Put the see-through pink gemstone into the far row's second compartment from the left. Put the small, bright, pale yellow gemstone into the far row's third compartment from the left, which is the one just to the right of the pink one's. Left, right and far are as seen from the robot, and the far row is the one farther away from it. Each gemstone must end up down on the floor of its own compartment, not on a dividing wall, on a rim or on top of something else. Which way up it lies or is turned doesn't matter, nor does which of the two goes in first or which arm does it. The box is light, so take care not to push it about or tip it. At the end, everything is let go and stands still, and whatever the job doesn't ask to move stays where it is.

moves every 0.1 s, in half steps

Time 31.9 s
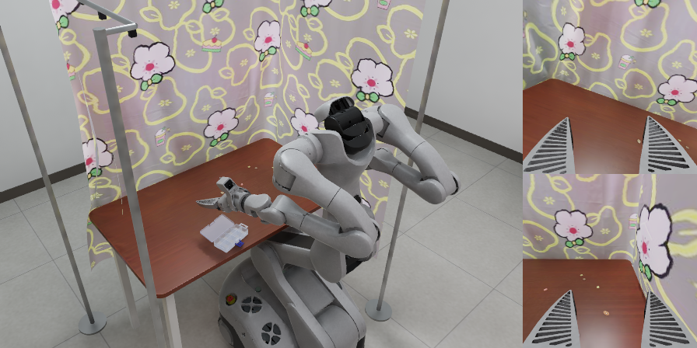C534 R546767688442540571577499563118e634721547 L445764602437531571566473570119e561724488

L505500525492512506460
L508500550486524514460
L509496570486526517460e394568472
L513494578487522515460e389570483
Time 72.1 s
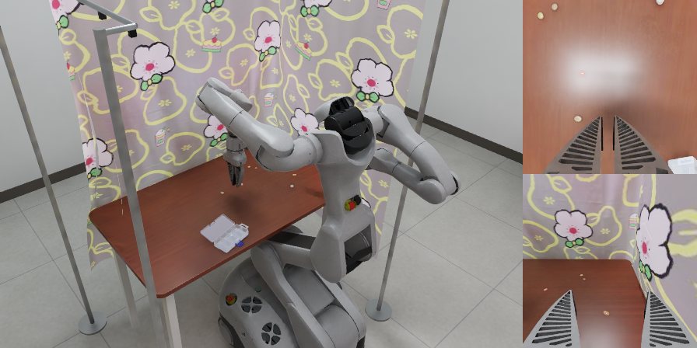C534 R546767688442540571577499563118e634721547 L465789656499600502565502424017e464649595

L514532602501510498500
L514536590501508498500
L512540567500506497500e531564544
L509540555500506497500e524562533
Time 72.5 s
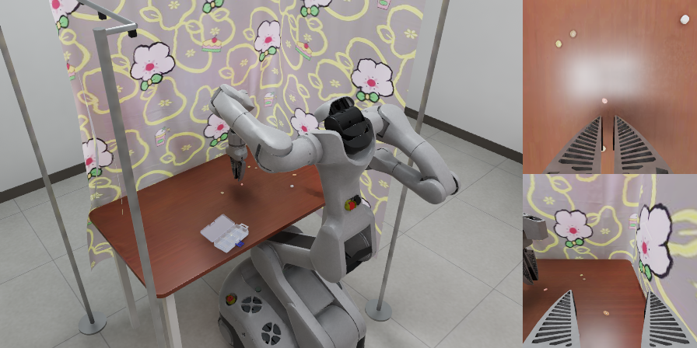C534 R546767688442540571577499563118e634721547 L466794674500600503560502420017e473660606

L508542528
L508538515501504498500
L503522503
L500510500
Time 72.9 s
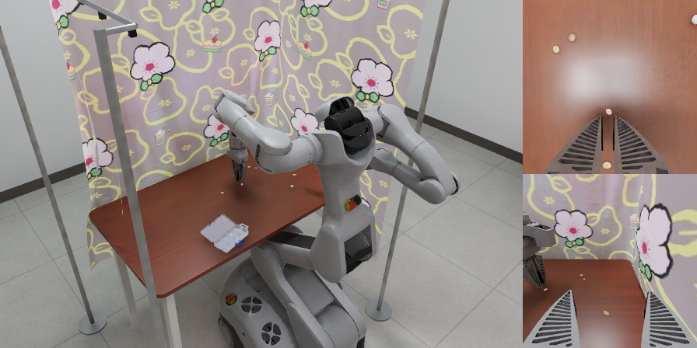C534 R546767688442540571577499563118e634721547 L467799677501600503559502419017e475666609

L498504499
L498504499
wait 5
L502502501
L504506501
L507510504
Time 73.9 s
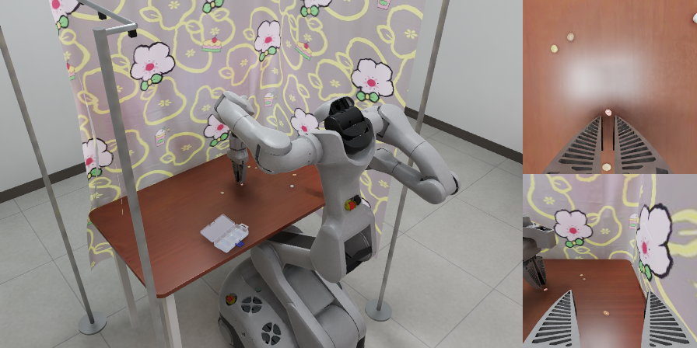C534 R546767688442540571577499563118e634721547 L468801677501600503559502419017e475666609

L509510508
L508506506
L507506504
L507508504
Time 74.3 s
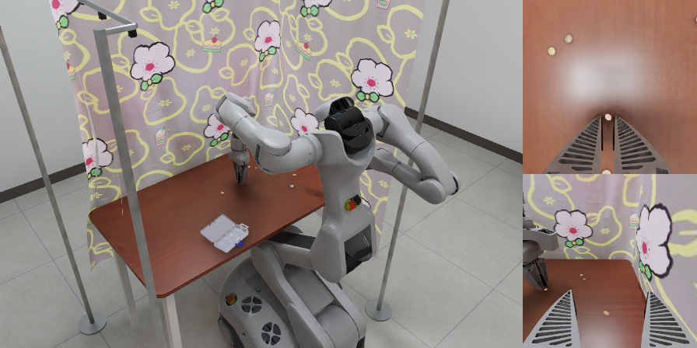C534 R546767688442540571577499563118e634721547 L469802678501600503559502419017e476668610

L506510505
L505506504
L503506503
L500506503
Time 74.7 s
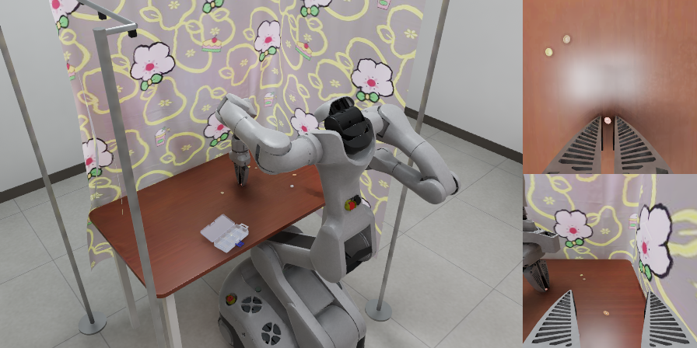C534 R546767688442540571577499563118e634721547 L469804678501600503559502419017e477669610

L500504503
L502504501
hold
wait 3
L500500500500500500495
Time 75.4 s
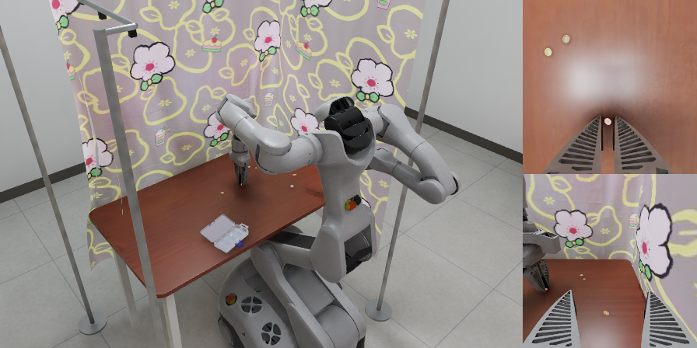C534 R546767688442540571577499563118e634721547 L470804678501600503559502419017e477670610

L500500500500500500495
L500500500500500500495
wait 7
L500502500
hold
hold
hold
hold
hold
L500502500500500500495
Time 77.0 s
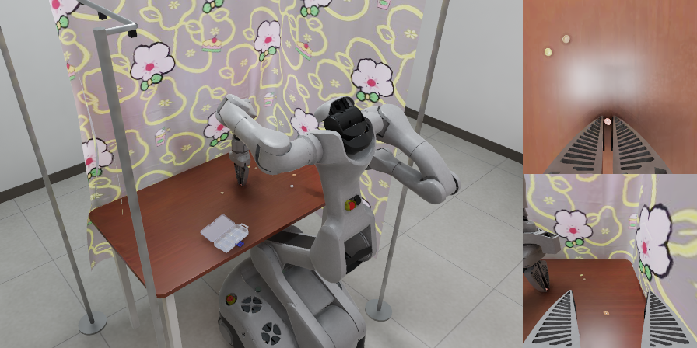C534 R546767688442540571577499563118e634721547 L470805678501600503559502419012e477670610

L500502500500500500495
L500502500500500500495
L500502500500500500495
L500502500500500500495
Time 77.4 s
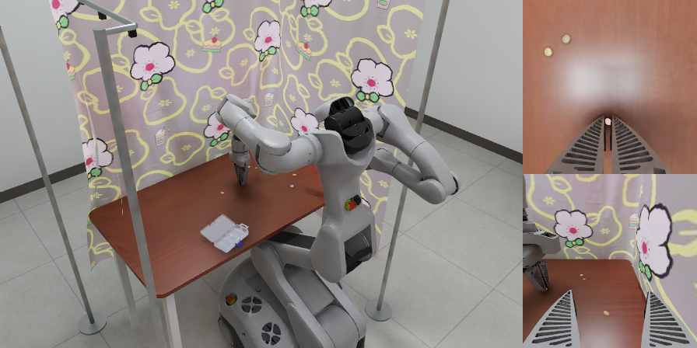C534 R546767688442540571577499563118e634721547 L470805678501600503559502419008e477670610

L500502500500500500509
hold
hold
hold
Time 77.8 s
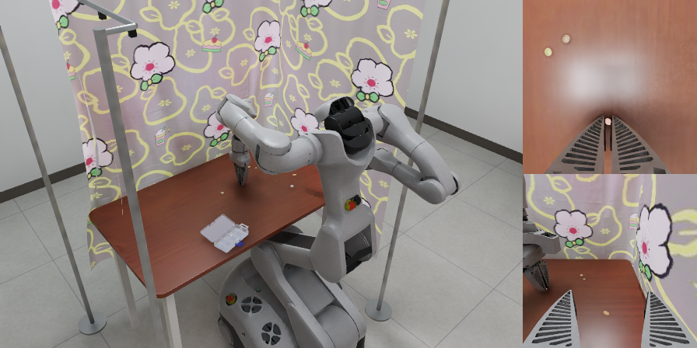C534 R546767688442540571577499563118e634721547 L470805678501600503559502419008e477669610

L500486500499498502500
L500468497
L496446476499494502500
L495434452497492500500
